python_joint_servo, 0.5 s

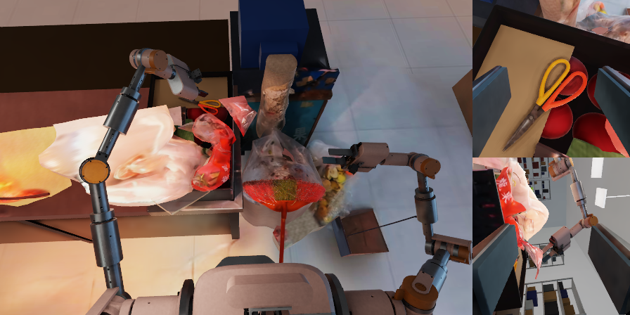R joints 141 -42 -107 -95 -38 -69 44, 437 -250 1032, 2 99 11, 5 -11 99, 47. L joints -29 84 27 -32 -145 73 49, 732 172 1030, 31 -49 -81, -92 -37 -13, 56. Camera 59 55 1853, 42 -1 -91, -3 -100 -1
right.servo_j([2.467, -0.728, -1.874, -1.666, -0.656, -1.201, 0.768])
right.gripper.move(0.047)
left.servo_j([-0.500, 1.469, 0.473, -0.551, -2.533, 1.282, 0.854])
left.gripper.move(0.056)

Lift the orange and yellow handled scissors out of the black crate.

right.gripper.move(0.045)
left.servo_j([-0.375, 1.420, 0.615, -0.533, -2.652, 1.164, 0.911])
left.gripper.move(0.054)
